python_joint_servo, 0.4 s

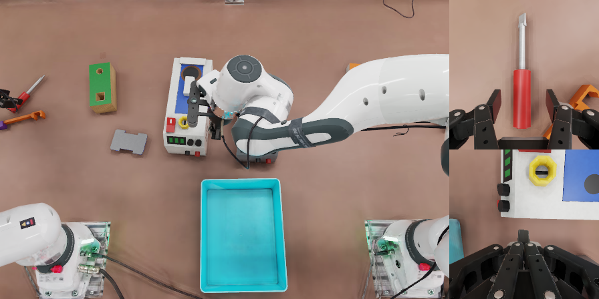R joints 35 27 25 -109 -10 146 -21, 338 73 155, 3 23 -97, 100 -6 2, 0. L joints 21 25 13 -126 -61 148 117, 508 793 50, 35 -23 -91, -55 -84 0, 58. Camera -38 27 1054, 32 1 -95, -1 -100 -1
right.servo_j([0.614, 0.467, 0.444, -1.898, -0.170, 2.543, -0.368])
right.gripper.move(0.000)
left.servo_j([0.359, 0.434, 0.221, -2.202, -1.056, 2.577, 2.043])
left.gripper.move(0.058)

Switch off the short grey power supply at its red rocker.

right.servo_j([0.464, 0.247, 0.533, -2.186, -0.001, 2.610, -0.528])
